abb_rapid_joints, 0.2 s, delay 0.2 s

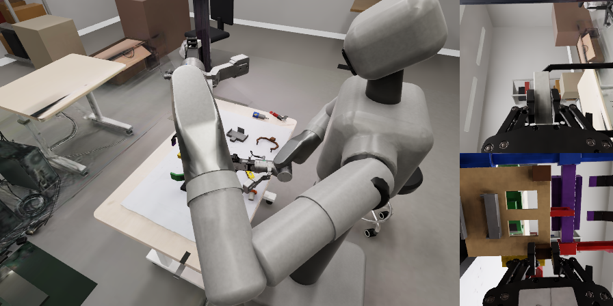R joints 22 30 -82 -95 -36 50 -33, 436 -9 116, 95 30 0, 1 -1 100, 18. L joints -88 59 67 -108 -10 -10 -23, 484 38 584, 51 -86 -1, -1 1 -100, 18. Camera 95 614 844, 32 -65 -69, -90 -44 0
T_ROB_R: MoveAbsJ [21.6,29.9,-82.0,-94.9,-36.3,50.0,-33.0], vmax, fine, tool0;
T_ROB_R: g_MoveTo 17.5;
T_ROB_L: MoveAbsJ [-88.1,58.8,66.9,-107.8,-10.0,-10.3,-22.6], vmax, fine, tool0;
T_ROB_L: g_MoveTo 17.9;

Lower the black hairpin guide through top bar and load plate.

T_ROB_R: MoveAbsJ [21.9,29.9,-81.8,-94.5,-36.2,49.6,-32.8], vmax, fine, tool0;
T_ROB_R: g_MoveTo 0.0;
T_ROB_L: g_MoveTo 0.0;
